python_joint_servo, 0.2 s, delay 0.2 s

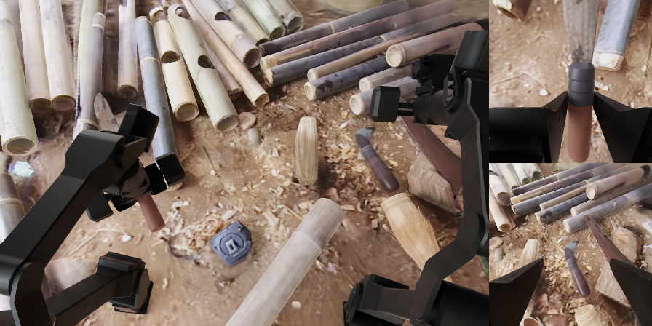R joints -14 76 74 -45 -9 -10, 359 -291 249, 69 -1 -73, 0 -100 1, 86. L joints -7 58 46 -67 -10 -42, 182 236 118, 22 15 -96, 58 -81 1, 26. Camera -112 -13 726, 54 6 -84, 10 -100 0
right.servo_j([-0.243, 1.320, 1.284, -0.790, -0.157, -0.180])
right.gripper.move(0.086)
left.servo_j([-0.125, 1.005, 0.804, -1.161, -0.174, -0.730])
left.gripper.move(0.026)

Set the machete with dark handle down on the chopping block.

left.servo_j([-0.170, 1.065, 0.847, -1.146, -0.174, -0.731])
left.gripper.move(0.000)
